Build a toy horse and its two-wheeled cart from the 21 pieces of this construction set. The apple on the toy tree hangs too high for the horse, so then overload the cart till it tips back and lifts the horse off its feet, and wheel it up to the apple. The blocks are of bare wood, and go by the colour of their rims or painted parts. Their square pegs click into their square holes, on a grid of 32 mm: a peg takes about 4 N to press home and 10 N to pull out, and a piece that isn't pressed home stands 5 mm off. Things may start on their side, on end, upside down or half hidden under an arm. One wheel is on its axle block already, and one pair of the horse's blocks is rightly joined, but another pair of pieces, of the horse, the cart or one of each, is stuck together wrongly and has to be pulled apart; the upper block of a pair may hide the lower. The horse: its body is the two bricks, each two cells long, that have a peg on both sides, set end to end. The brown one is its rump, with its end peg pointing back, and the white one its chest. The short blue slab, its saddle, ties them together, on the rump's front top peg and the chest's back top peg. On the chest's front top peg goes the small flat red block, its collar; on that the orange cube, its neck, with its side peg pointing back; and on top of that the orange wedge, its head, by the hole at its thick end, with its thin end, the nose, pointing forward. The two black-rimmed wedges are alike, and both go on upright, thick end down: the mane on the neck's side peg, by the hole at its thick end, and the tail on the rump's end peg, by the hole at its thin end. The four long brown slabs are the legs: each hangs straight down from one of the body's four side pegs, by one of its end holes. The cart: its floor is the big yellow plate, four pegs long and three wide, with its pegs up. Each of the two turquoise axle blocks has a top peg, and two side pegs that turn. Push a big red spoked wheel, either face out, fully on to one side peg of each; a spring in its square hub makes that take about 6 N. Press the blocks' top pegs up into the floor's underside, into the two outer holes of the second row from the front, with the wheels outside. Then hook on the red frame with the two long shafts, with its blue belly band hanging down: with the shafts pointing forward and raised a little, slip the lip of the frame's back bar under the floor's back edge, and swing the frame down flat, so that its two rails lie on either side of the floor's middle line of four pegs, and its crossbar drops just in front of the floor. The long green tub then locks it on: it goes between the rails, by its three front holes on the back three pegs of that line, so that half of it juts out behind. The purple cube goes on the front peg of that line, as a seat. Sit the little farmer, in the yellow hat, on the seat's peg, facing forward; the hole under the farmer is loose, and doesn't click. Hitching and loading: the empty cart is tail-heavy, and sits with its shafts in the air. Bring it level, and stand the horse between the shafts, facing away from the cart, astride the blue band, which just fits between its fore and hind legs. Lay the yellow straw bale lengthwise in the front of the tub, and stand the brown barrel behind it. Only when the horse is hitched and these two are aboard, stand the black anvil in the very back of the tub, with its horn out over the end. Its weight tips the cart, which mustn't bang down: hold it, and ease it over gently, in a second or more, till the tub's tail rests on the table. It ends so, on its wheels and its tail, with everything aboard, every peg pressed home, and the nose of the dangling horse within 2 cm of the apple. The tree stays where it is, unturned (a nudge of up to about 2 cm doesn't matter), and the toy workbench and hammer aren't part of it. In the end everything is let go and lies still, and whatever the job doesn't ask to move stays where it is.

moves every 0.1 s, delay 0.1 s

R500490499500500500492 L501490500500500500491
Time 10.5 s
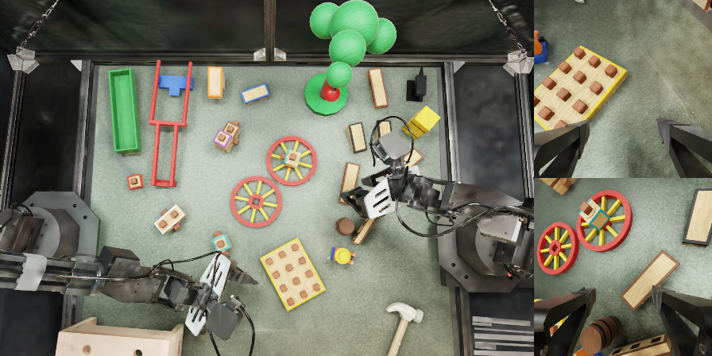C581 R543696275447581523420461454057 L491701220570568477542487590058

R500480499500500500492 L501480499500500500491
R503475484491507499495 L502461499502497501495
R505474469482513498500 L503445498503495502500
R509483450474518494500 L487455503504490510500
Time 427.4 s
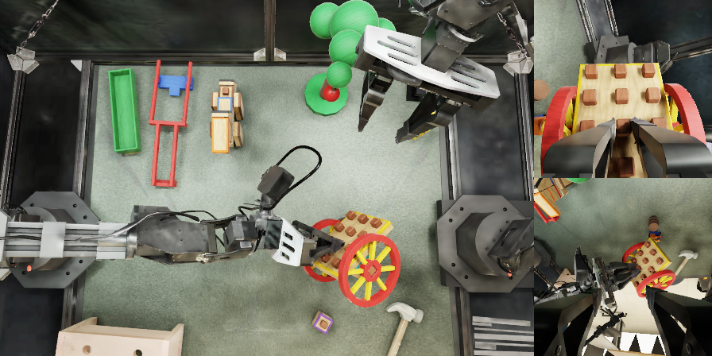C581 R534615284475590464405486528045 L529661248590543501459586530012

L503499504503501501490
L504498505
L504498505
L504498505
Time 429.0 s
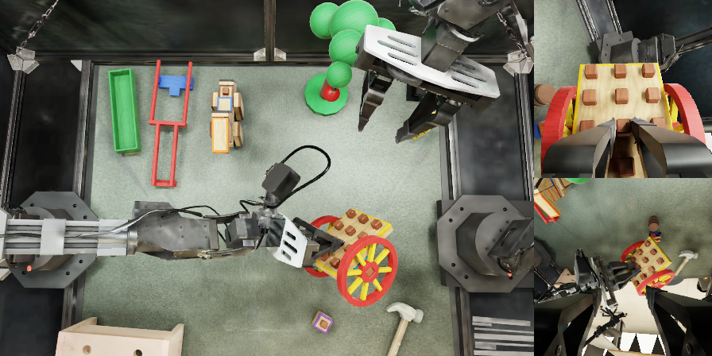C581 R534615284475590464405485529045 L529661248589545500458582539012

L484520486521528516490
L482518487521531515490
L481515487519534513490
L480513486518535512490
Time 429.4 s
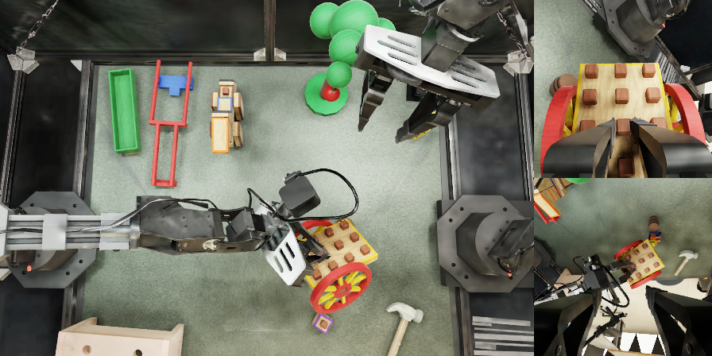C581 R534615284475590464405485529045 L523668243576563483468558575012

L480509486516536509490
L480508485514538508490
L481505486512539505490
L481503487510539504490
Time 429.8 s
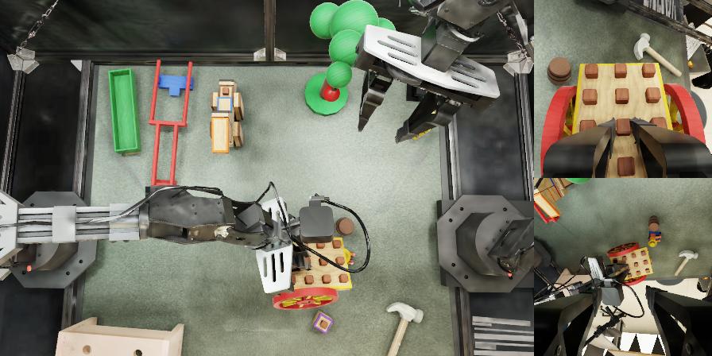C581 R534615284475590464405485529045 L516671238557575466506537593012

L481502488507540502490
L481500488505541501490
L483498490503541498490
L483497491501541497490
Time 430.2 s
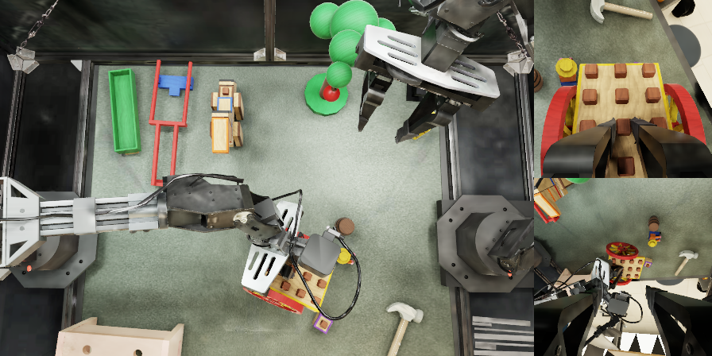C581 R534615284475590464405485529045 L510672235538579453547528584012

L484495492499541495490
L484495493497541495490
L485496495494541493490
L485497498492540493490
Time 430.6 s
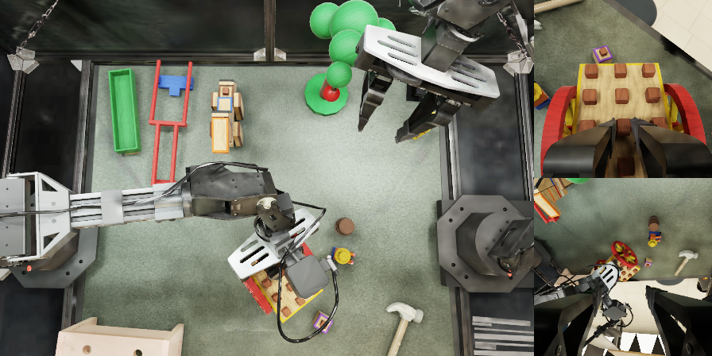C581 R534615284475590464405485529045 L505673234512578439588520542012

L487499499490539492490
L488500501488539491490
L488507502486539490490
L489512504484538490490
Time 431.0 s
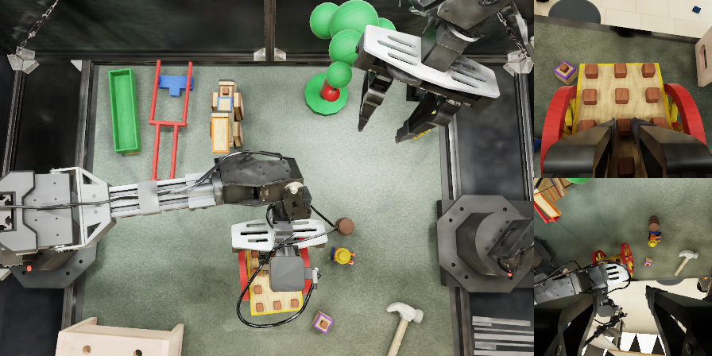C581 R534615284475590464405485529045 L501675235488572432599509492012

L492523504486529493490
L494531503488521495490
L496530500492510498490
L497526499495504500490
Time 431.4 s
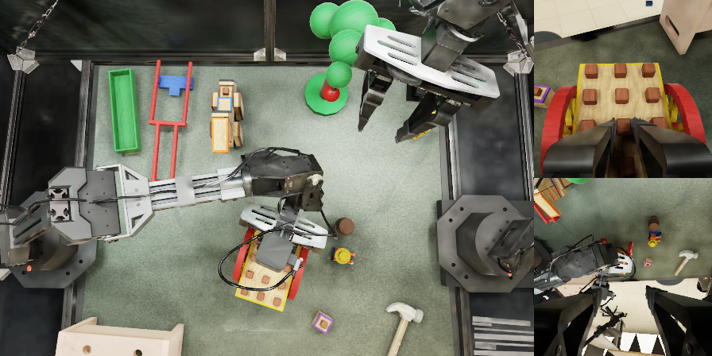C581 R534615284475590464405485529045 L500686237473565429593498463012

L497514498497501501490
L495506497497500502490
L494499497498500502490
L493499497498500503490
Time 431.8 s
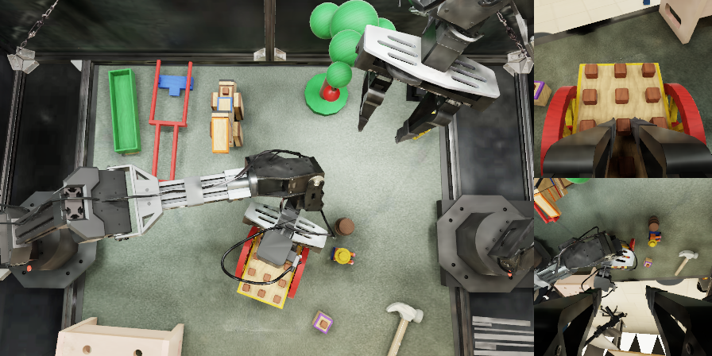C581 R534615284475590464405485529045 L501690237473565429593497463012

L494499498498500503490
L494499498498500502490
L495499499
L496498500
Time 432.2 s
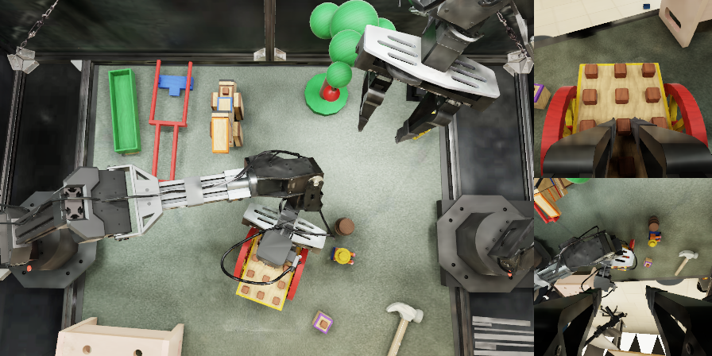C581 R534615284475590464405485529045 L500690237473563428593498463012

L497498501
L497499501
R497493489502494503477 L497499501
R494486477504488506477 L498499501
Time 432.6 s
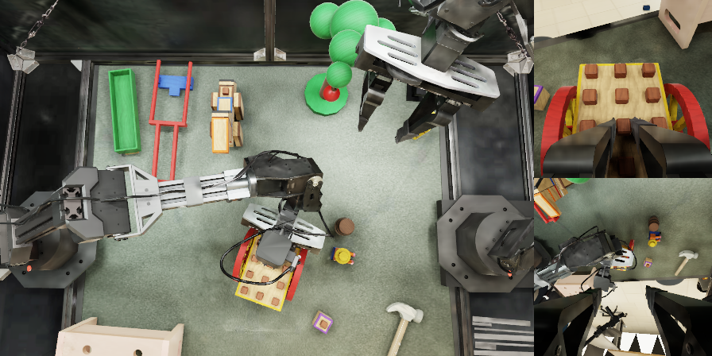C581 R533615284475590464405485528035 L500690236473563427593497463012

R491487457508476510487 L498499501
R489491441512466514500 L499499501
R490499436514461515500
R492507439514460514500
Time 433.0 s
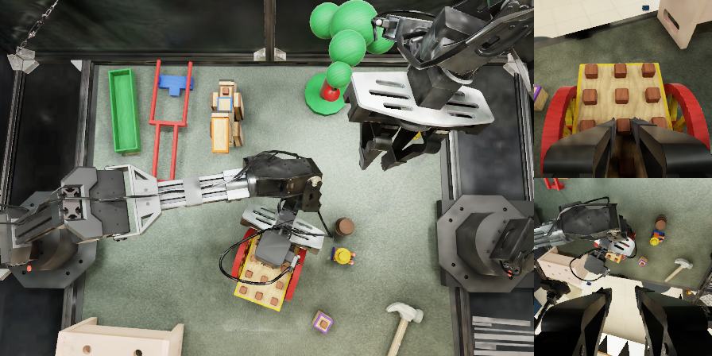C581 R529613267476591466405471490023 L500690236472563428593498463012

R495515447515461513500
R496519452516461513500
R498522458517461513500
R499524461517461512500
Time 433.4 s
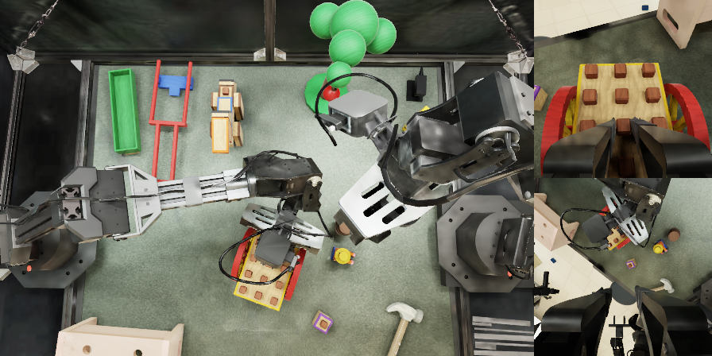C581 R527618251477593471424464446023 L499690237472563428593498463012

R499526467518462511500
R500527472518462511500
R500529476519462510500
R500528479519462510500
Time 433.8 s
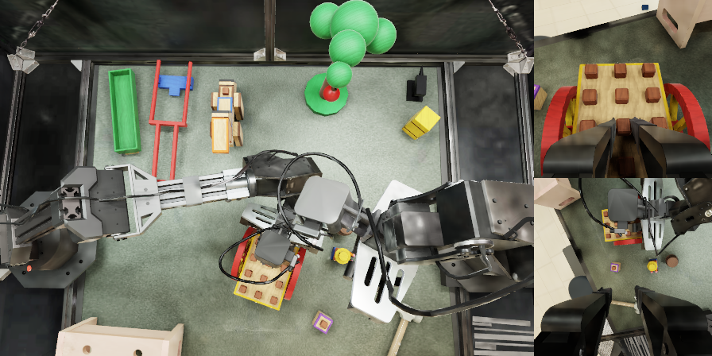C581 R527629239477596482470475408023 L499690237472563428593498463012

R499527482520461509500
R498527485520462509500
R497527487521462508500
R496526490522462507500
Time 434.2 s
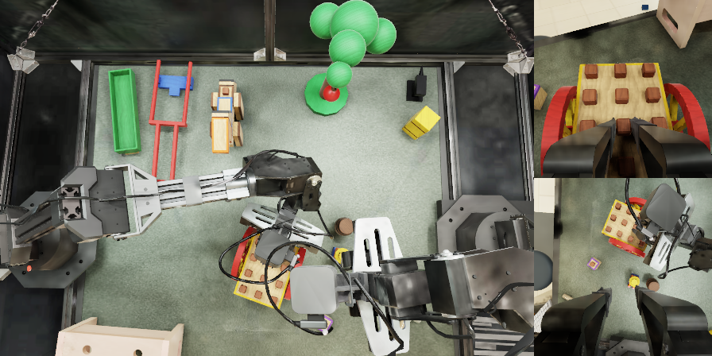C581 R527640234474596494519499402023 L499690237472563428593498463012

R495524490522462506500
R494523492522462506500
R493522493522462505500
R492520493522462505500
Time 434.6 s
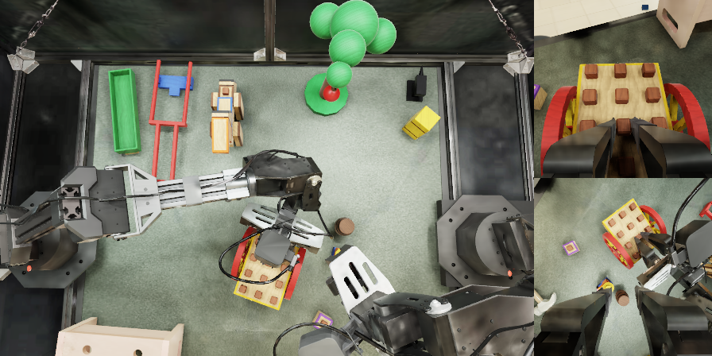C581 R525649231468595507561526425023 L499690237472563428593498463012

R491519493523463504500
R491519492523463504500
R490519491524463503500
R489519491524463502500
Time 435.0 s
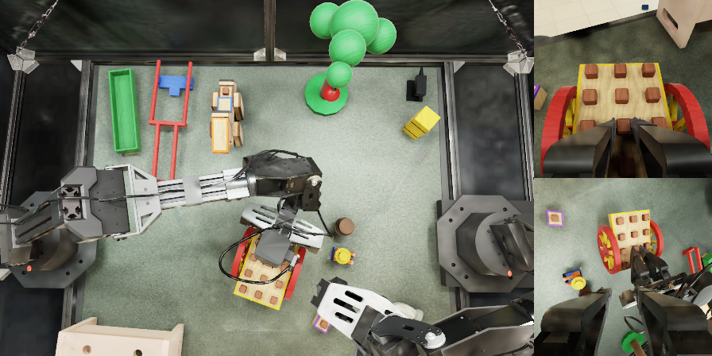C581 R523656230459590516585544471023 L499690237472563428593498463012

R488518490525463501500
R488520490525463500500
R488520489526464500500
R488520487526464500500
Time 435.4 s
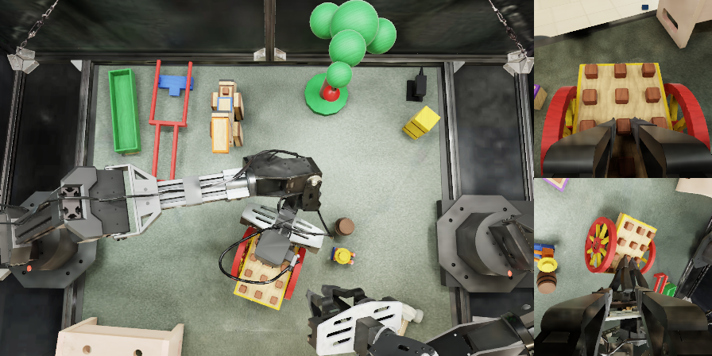C581 R519662228450584523586544525023 L499690237472563428593498463012

R488521486526464499500
R487521485526463498500
R488523484527464498500
R488525483528464498500
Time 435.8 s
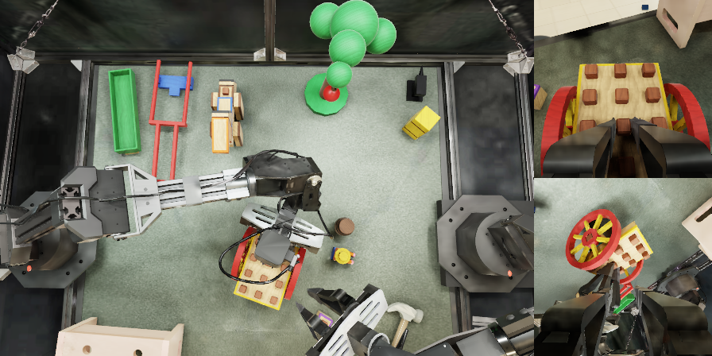C581 R514669224442577525565527571023 L499690237472563428593498463012

R489528484525467497500
R488532486523470496500
R488532493514481497500
R488531498507491499500
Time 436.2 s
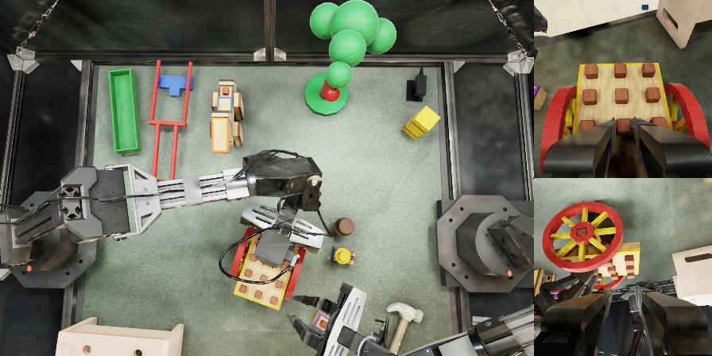C581 R510677220436574523539505592023 L499690237472563428593498463012

R492520502503497500500
R496510504
R499504503
R500503502
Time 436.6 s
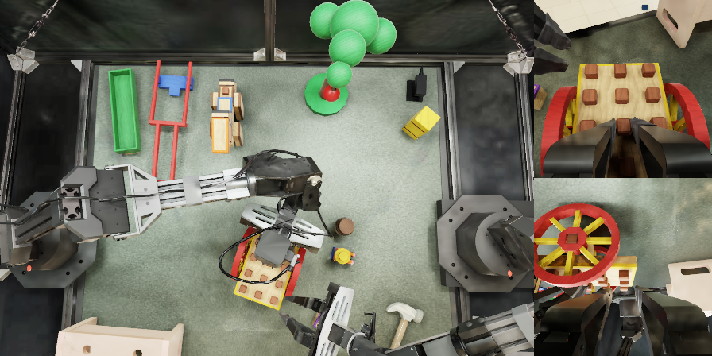C581 R507683219435573522534501594023 L499690237472563428593498463012

R500502502
R500502502
R500502502
R501501502
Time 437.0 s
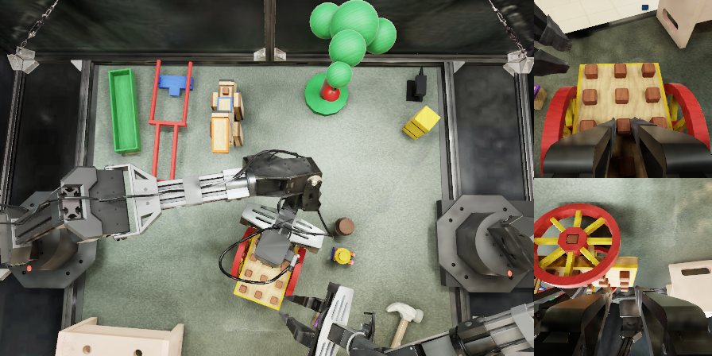C581 R507683220435573523534501594023 L499690237472563428593498463012

R500500501
hold
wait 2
L500500500500500502490
L501501500501500503490
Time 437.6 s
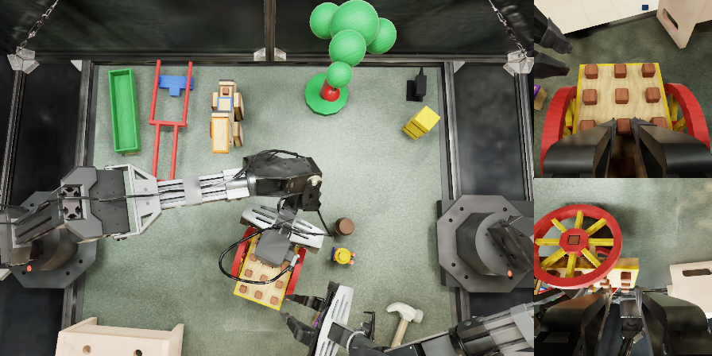C581 R507683220436573523534500594023 L499690237472563428593498463012

L501503500501500504490
L501507500501501504490
L500511499500501504490
L500511499
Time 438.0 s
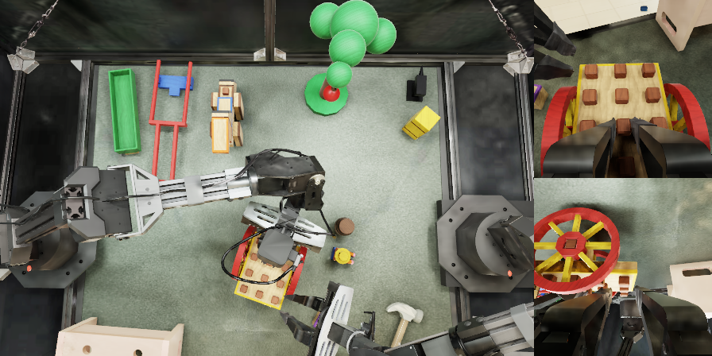C581 R507683220436573523534500594023 L500689237471563428593500463012

L500511499
L500511499
L499512499
L500512499
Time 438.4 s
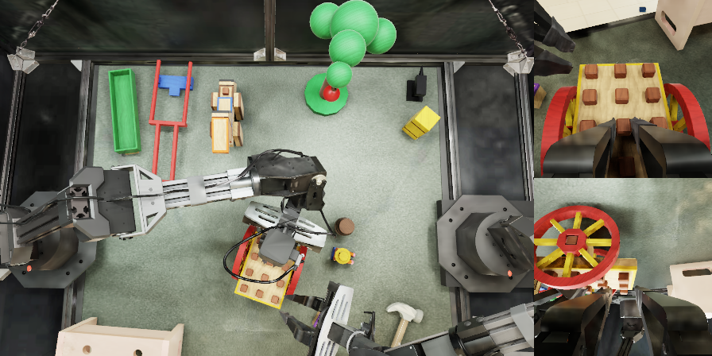C581 R507683220436573523534500594023 L500690237470563428593501462012

L500512499
L499513499
L499512499
L499510499
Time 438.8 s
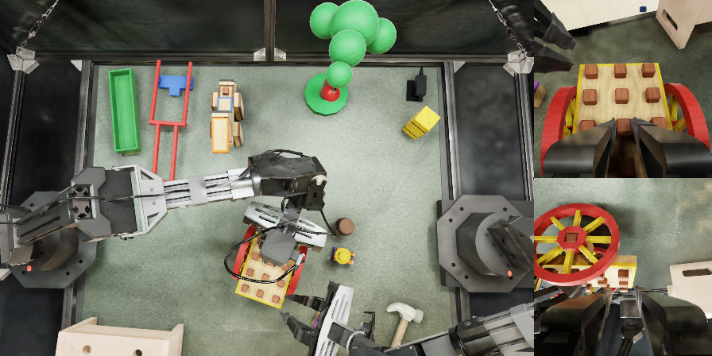C581 R507683220436573523534500594023 L500691237470563428593501463012

L498509499
L498509499
L498510500
L500500500500500500490
L500500500
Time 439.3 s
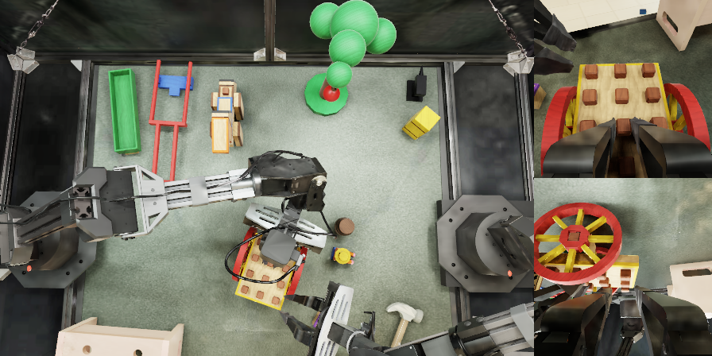C581 R507683220436573523534500594023 L500691237470562427593501463012

hold
hold
R500502497 L500501502
R499503495500498500500
R498502496 L499501502
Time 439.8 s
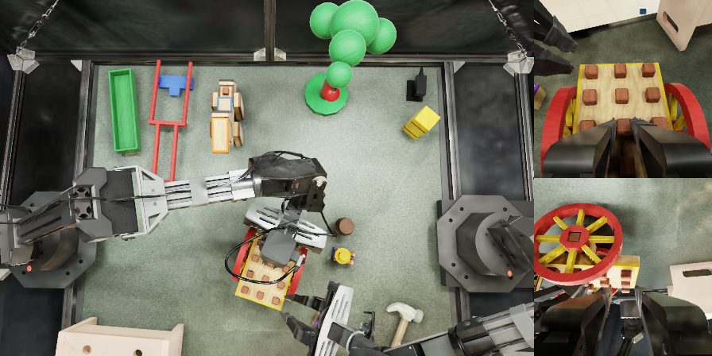C581 R507684220436573523534500594023 L500691237470562427593501463012

R499501496
R499500497
R500500497
R499499497
R499499498
R499498498
R500499498
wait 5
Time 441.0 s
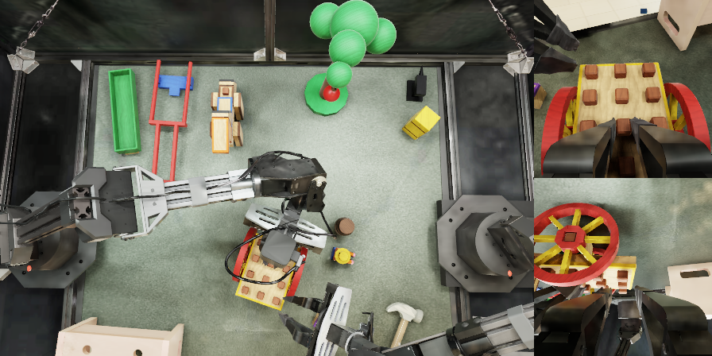C581 R507684219435573522533500595023 L500691237470562427593501463012

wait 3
R499503501
R498506501
R498505502
R498506503
R497508504 L499500502
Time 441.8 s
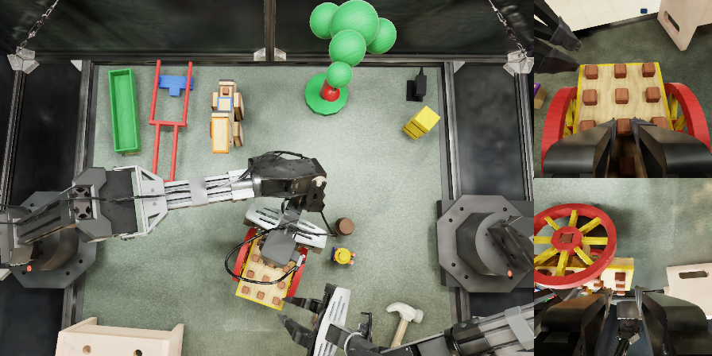C581 R506685218435573521532501595023 L500691237471562427593501463012

R497506505
R497507505 L499500502
R496508506
R497506506
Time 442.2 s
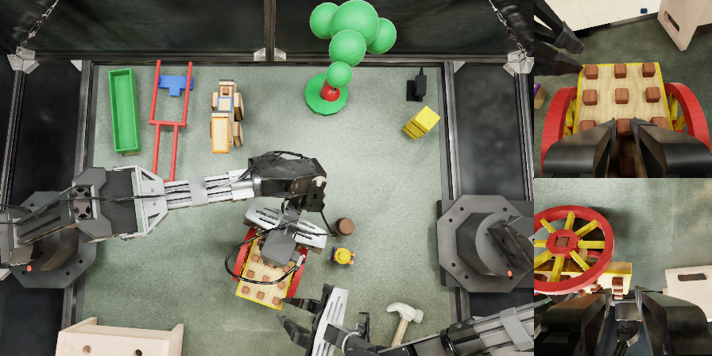C581 R506687218435573521531501595023 L500691237471562427593501463012

R497506507
R496507506
R497506506
R497505507
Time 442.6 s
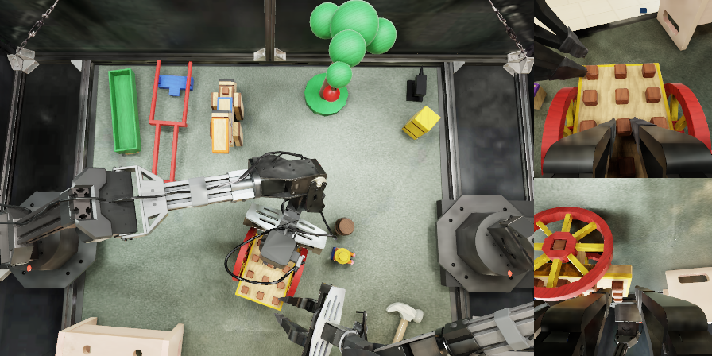C581 R505689218435573521531501595023 L500691236470562428593501462012

R500500500500500500500
R500500500
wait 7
R503495500
R505489500
R508482497
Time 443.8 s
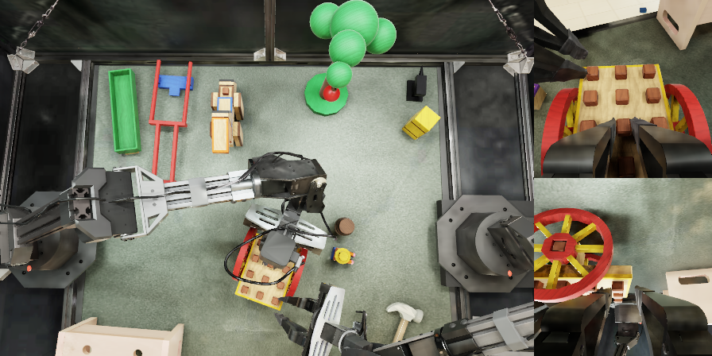C581 R505689218435573522532500595023 L500691236470562428593501462012

R511477495
R508481494
R505489496
R502494497
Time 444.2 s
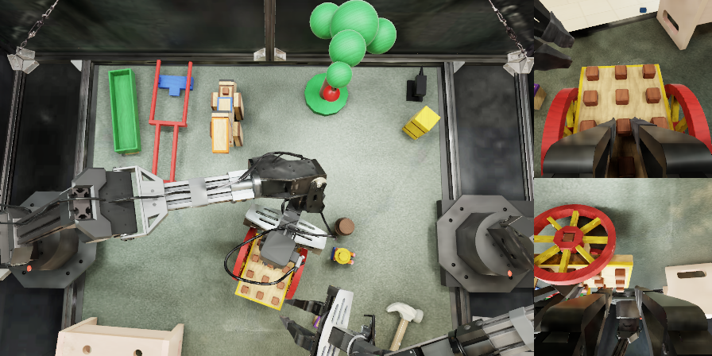C581 R507684218435573522532500595023 L500691236470562428593501462012

R501495498
R501496497
R501495498
R501496498
R501498498
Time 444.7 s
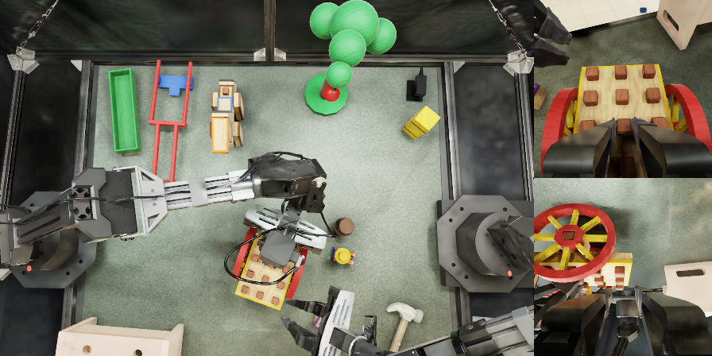C581 R508683217435573521532501595023 L500691236470562428593501463012

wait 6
R500501503
R501503506501502499500
R501503508
R500503507
